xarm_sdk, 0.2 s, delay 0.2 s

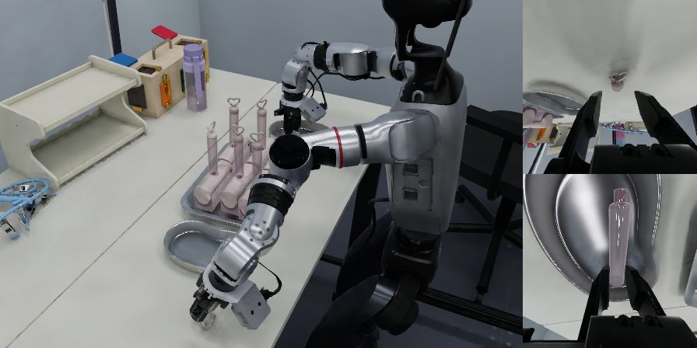R 321 -213 18, -1 1 -100, 32 95 0, 20. L 241 407 44, 40 -8 -91, 17 98 -1, 47. Camera -73 907 735, 32 -75 -58, -92 -40 0
right.set_servo_cartesian([321.4, -213.5, 17.9, 179.8, -0.4, 161.5])
right.set_gripper_position(206)
left.set_servo_cartesian([241.0, 407.3, 43.8, -179.5, 24.2, 170.2])
left.set_gripper_position(493)

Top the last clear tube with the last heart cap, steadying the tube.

right.set_servo_cartesian([321.4, -213.5, 17.9, 179.7, -0.4, 161.4])
right.set_gripper_position(95)
left.set_servo_cartesian([247.4, 407.7, 30.3, -179.3, 24.9, 169.2])
left.set_gripper_position(412)
